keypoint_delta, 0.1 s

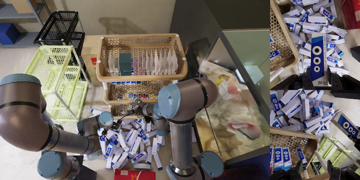R -30 1014 504, -59 73 35, -79 -44 -43, 63. L -203 1061 397, -14 97 21, -35 15 -93, 41. Camera 1028, 0 83 56, 100 1 0

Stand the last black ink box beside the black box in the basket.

R530474504519521461516520497 L500500500514494538486506463
